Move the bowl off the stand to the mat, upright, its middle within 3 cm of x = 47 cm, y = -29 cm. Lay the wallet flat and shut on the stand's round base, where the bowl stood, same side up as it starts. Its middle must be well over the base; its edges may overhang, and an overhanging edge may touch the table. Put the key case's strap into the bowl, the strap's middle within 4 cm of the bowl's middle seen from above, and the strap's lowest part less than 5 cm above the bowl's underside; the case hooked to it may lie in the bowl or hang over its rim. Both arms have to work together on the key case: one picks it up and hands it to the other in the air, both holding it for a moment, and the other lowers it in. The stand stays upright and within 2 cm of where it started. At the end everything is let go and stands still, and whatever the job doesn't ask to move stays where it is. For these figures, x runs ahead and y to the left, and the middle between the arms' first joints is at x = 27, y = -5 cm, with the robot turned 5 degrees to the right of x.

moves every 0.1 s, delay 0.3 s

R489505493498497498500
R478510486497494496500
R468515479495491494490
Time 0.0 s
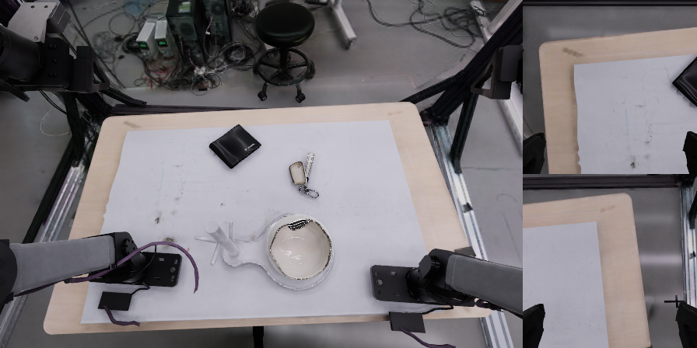C564 R595579326504587549600499493090 L417580336503589546600499495090

R466513475496492493490
R469512474496493492494
R471514474495494492493
R472516474494495492493
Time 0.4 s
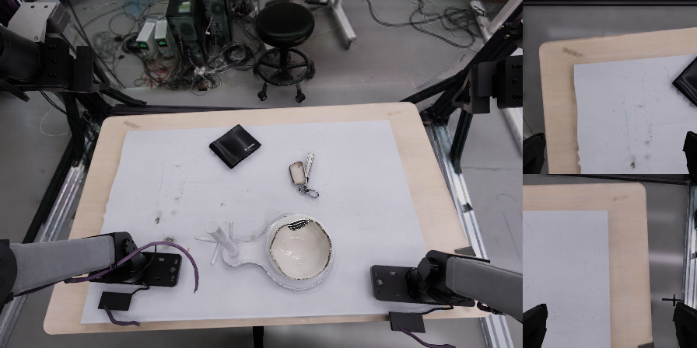C564 R585583321503589545600495505080 L417580336503589546600499495090

R473517474494495492500
R483512480496499494500
R484512480496499493493
R482512479496498493493
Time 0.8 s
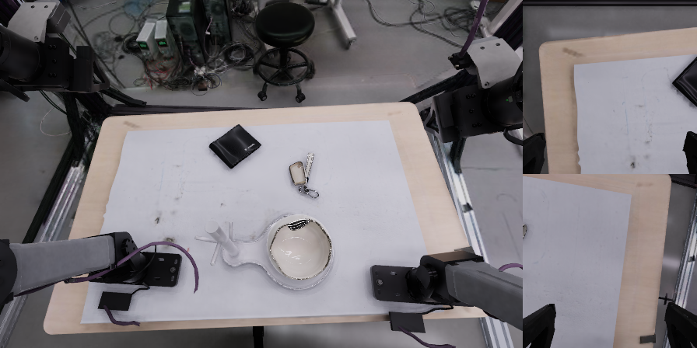C564 R574587315503591542598489517074 L417580336503589546600499495090

R474515475495495492500
R484511480497498493500
R485512481497500493493
R483514480496499492493
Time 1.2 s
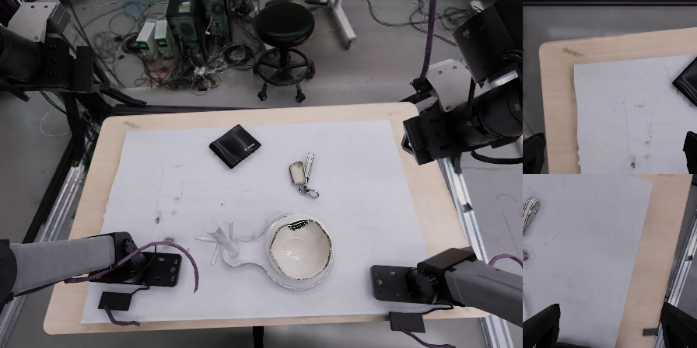C564 R564592309505593538595484527068 L417580336503589546600499495090

R476518477494496490500
R484514482495498492500
R486514483496499492493
R483513482497498492493
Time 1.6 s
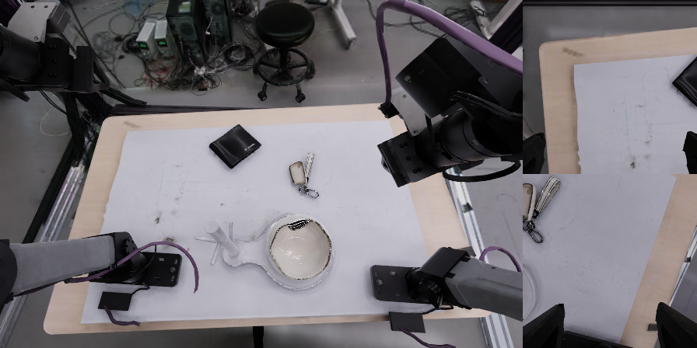C564 R555595302507593535591480536062 L417580336503589546600499495090

R476516478496495490500
R483514483496498492500
R485513484497498492493
R482512483497497492493
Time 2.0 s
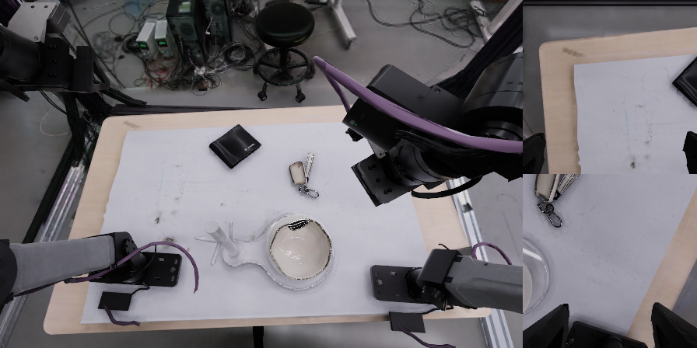C564 R546600296510595531586476544056 L417580336503589546600499495090

R475514478496494491500
R481510484497496492500
R480508485497496494493
R479506484497496495493
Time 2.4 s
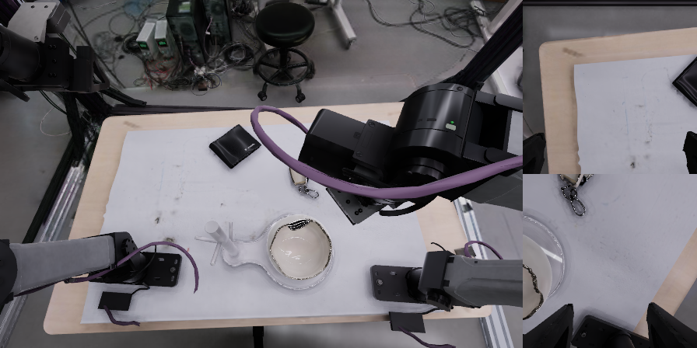C564 R538605291515595528581472552049 L417580336503589546600499495090

R477508482496495494500
R480508482495495494500
R489504488497498496500
R493505492498499497500
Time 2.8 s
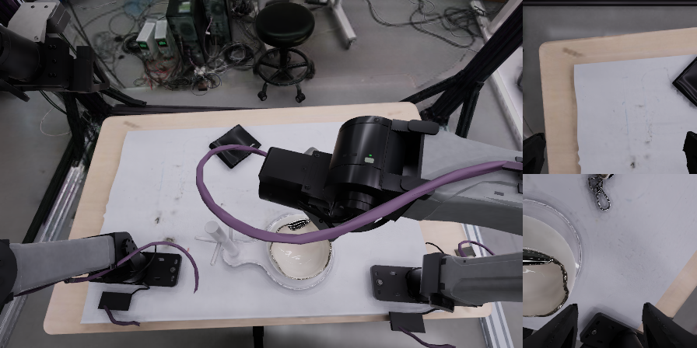C564 R529610286519595526575469559043 L417580336503589546600499495090

R496506493498500498500
R495508494498499497500
R496509494498499498500
R497509495499499497500
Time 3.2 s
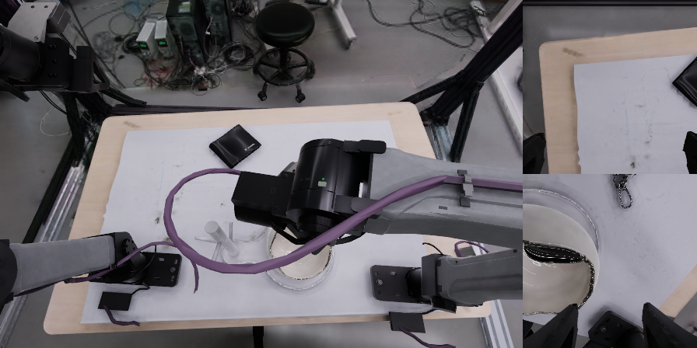C564 R524613282522595524571468563043 L417580336503589546600499495090

R499509495499500497500
R500510495498500496500
R501511495498500496500
R502508495498500496500
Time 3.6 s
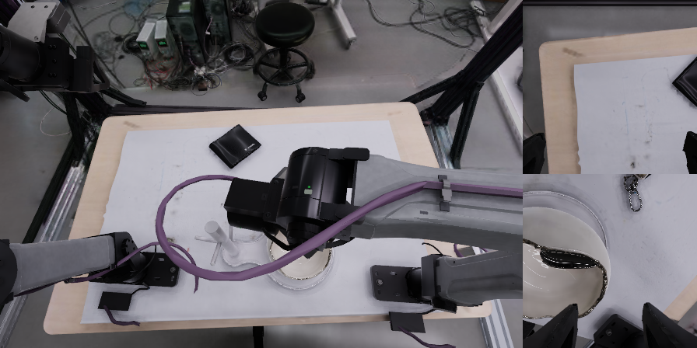C564 R522615281521595524570468564043 L417580336503589546600499495090

R504505495499500497500
R505503496499500497500
R506503497499500496500
R506502497499500496500
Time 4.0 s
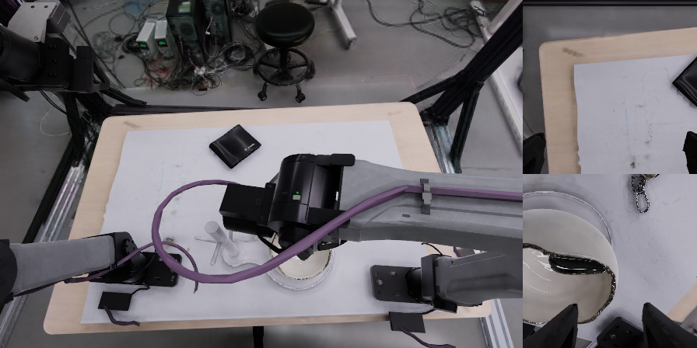C564 R520617281521595523570469565043 L417580336503589546600499495090

R506502497499500496500
R506502497499500497500
R506501497499500497500
R505500498
R503499499
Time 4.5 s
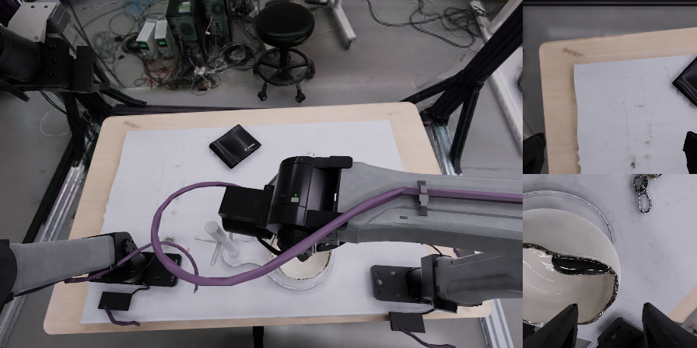C564 R520618280522595523569468565043 L417580336503589546600499495090

hold
hold
hold
hold
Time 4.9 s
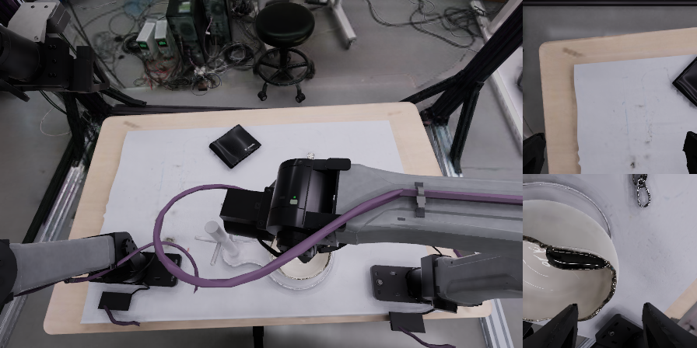C564 R522618280524595522569467565043 L417580336503589546600499495090

hold
R501509502501499500500
R504517503501498501500
R506528506
R505532509501498503500
R499528512502497505500
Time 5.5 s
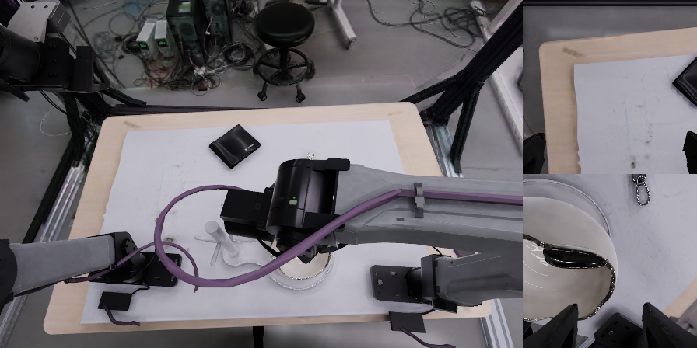C564 R523619279525594522568467565043 L417580336503589546600499495090

R497524513502498506500
R494518513503498507500
R495515512503498506500
R494509510503498505500
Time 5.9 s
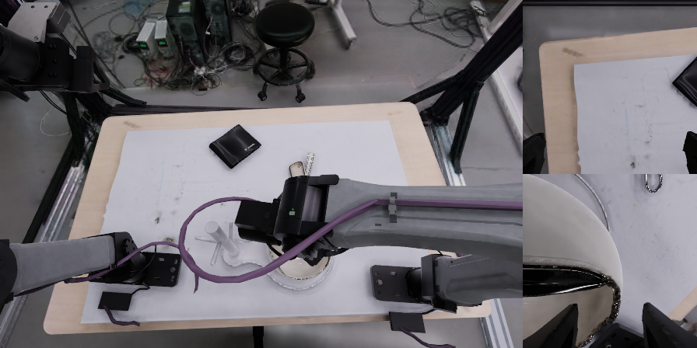C564 R527631280529594521566465566043 L417580336503589546600499495090

R494503509503498505500
R494500508503498504477
R496499507502498503477
R498499507502498502487
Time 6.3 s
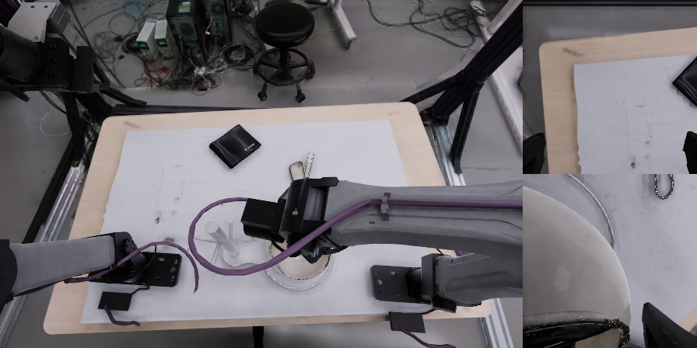C564 R527634281527594521567466566043 L417580336503589546600499495090

R498499507502498502500
R499499506502499502500
R499498504
R499497502502499501480
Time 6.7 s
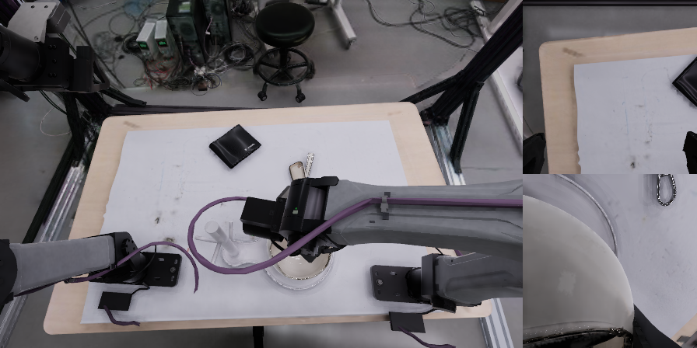C564 R526635282525594521567467567020 L417580336503589546600499495090

R499497501501500501480
R499499500500500501493
R499500499500500501494
R499499499500500501494
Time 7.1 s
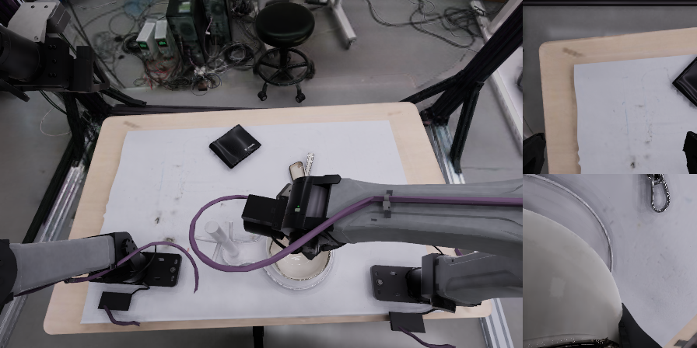C564 R526635283524594523567466567007 L417580336503589546600499495090

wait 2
R499491499
R499483499
R500474499
R499466500
R498472500
R500481500
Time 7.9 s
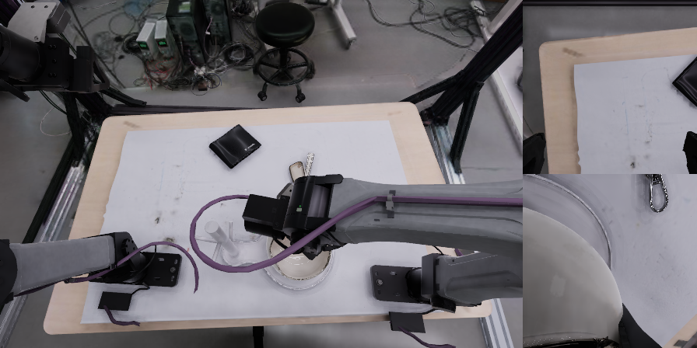C564 R527634283524594523567466567007 L417580336503589546600499495090

R502490499
R502492499
R500493499
R499493500
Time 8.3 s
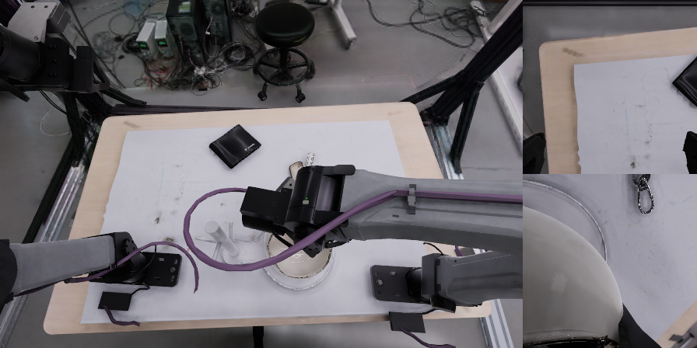C564 R526628283523594524567467566007 L417580336503589546600499495090

R498494500
R498495500
R499497500
hold
